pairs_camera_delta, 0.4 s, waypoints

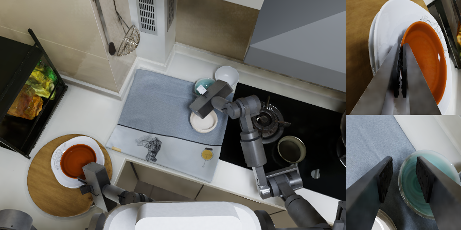R 109 -100 1310, -30 -27 91, 73 -68 4, 28. L -354 245 1168, -71 -9 69, -20 -92 -33, 1. Camera 1244, 2 -40 -92

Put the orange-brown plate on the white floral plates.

R: rotation rx=+0.0 ry=+0.0 rz=-0.1 grip=+1 | L: position x=-1 y=+0 z=+0 rotation rx=+0.2 ry=-0.2 rz=-0.3 grip=+12
